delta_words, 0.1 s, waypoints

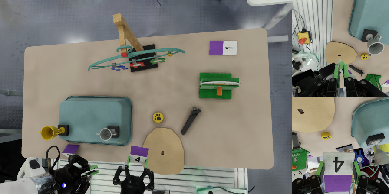R -164 691 -197, 0 70 72, -97 -18 17, 61. L -288 583 -205, 26 97 -3, -15 7 99, 11. Camera 860, -19 98 6, 98 19 0

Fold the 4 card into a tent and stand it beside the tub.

R left 26 up 14 near 3 tipaway 3 ccw 6 tipright 7 close 40 L right 0 tipaway 0 open 1
